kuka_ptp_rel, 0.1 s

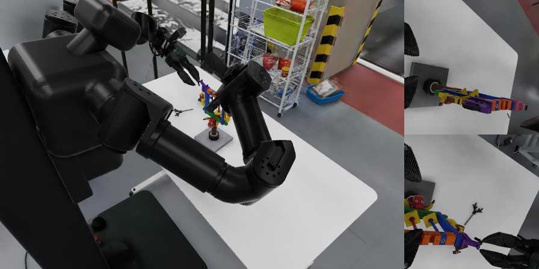R joints -55 -54 53 -128 -17 37 59, 404 -26 271, 8 67 -74, 91 26 33, 63. L joints -68 70 -81 -96 56 12 -48, 487 193 203, 19 -79 -58, -96 -28 7, 27. Camera -163 -689 924, 45 57 -69, 79 -61 1

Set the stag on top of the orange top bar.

R: PTP_REL {A1 5.62, A2 -5.76, A3 -0.94, A4 -0.30, A5 1.46, A6 -11.44, A7 -5.17}
R: GRIP(63.2)
L: PTP_REL {A1 -2.45, A2 -3.44, A3 -0.95, A4 2.24, A5 -2.23, A6 7.44, A7 1.13}
L: GRIP(28.1)
